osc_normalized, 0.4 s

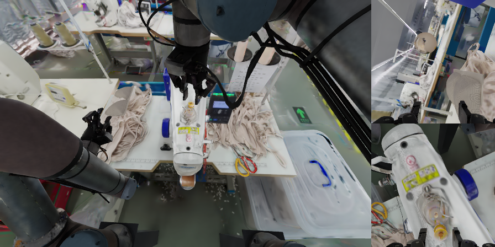R 405 4 425, 0 0 -100, 42 91 0, 36. L 492 412 223, 99 7 -11, -8 -27 -96, 50. Camera 79 0 745, 58 4 -81, 5 -100 -2

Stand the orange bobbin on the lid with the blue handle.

[0.002, -0.001, -0.073, 0.000, 0.000, 0.000, 0.18, 0.000, 0.000, 0.000, 0.000, 0.000, 0.000, -0.14]
